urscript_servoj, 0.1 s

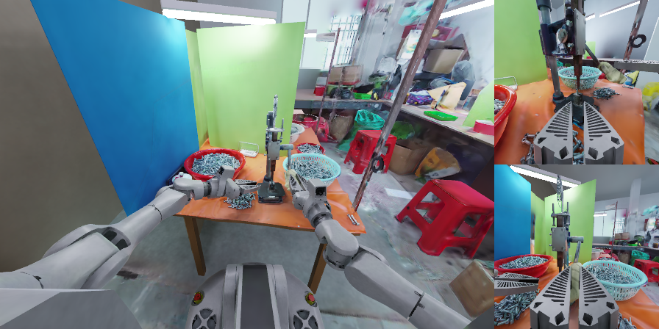R joints -90 -39 -28 -111 30 4 -27, 386 -166 174, 99 13 -1, 13 -99 1, 19. L joints 51 24 34 -58 -25 2 -44, 445 -10 89, 51 -81 -30, -85 -53 0, 25. Base. Camera -241 23 594, 87 1 -50, 1 -100 0
servoj([-1.5766, -0.6769, -0.4898, -1.9360, 0.5241, 0.0665, -0.4753]) # right
rq_move(215) # right
servoj([0.8917, 0.4171, 0.6019, -1.0087, -0.4296, 0.0299, -0.7674]) # left
rq_move(201) # left
set_base([0.000, 0.000, 0.0000])

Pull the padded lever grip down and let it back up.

servoj([-1.5610, -0.6606, -0.4993, -1.8982, 0.5173, 0.0856, -0.4632]) # right
rq_move(199) # left
set_base([0.000, 0.000, -0.0006])
